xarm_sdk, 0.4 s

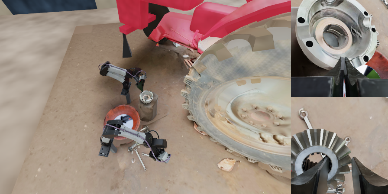R 432 -378 353, 44 -41 -80, -50 -85 17, 31. L 218 227 416, 68 -68 -28, -54 -72 44, 0. Camera 375 -549 1354, -10 59 -80, 99 16 0
right.set_servo_cartesian([431.8, -378.4, 352.6, 168.3, -35.1, -23.3])
right.set_gripper_position(304)
left.set_servo_cartesian([218.1, 226.7, 416.0, 122.3, -58.5, 16.5])
left.set_gripper_position(0)

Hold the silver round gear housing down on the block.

right.set_servo_cartesian([418.4, -414.0, 281.1, 166.8, -28.3, -25.3])
right.set_gripper_position(0)
left.set_servo_cartesian([212.4, 229.5, 399.7, 125.8, -54.8, 15.1])
